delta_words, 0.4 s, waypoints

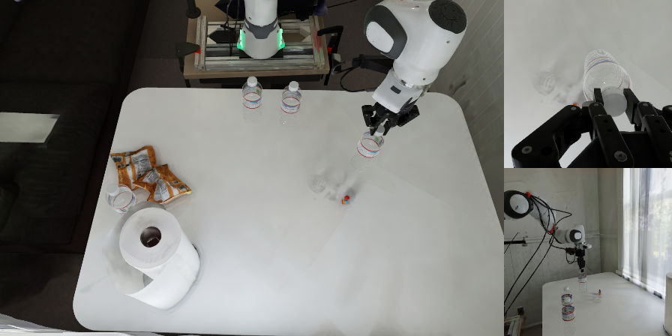R 331 715 475, 0 100 -1, 100 0 0, 28. Camera 924, 0 89 45, 100 0 0

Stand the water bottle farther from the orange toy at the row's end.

R left 72 up 22 away 134 tipaway 1 close 28
